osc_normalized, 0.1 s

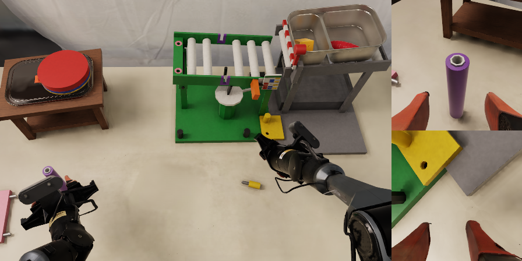R 388 -217 53, 53 10 -84, -57 -69 -44, 36. L 280 310 127, 74 46 -50, 52 -85 0, 51. Camera -2 -8 849, 51 -1 -86, -2 -100 0

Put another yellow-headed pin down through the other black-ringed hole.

[-0.068, 0.014, -0.001, 0.139, 0.145, -0.170, 0.25, 0.000, 0.000, 0.000, 0.000, 0.000, 0.000, 0.00]
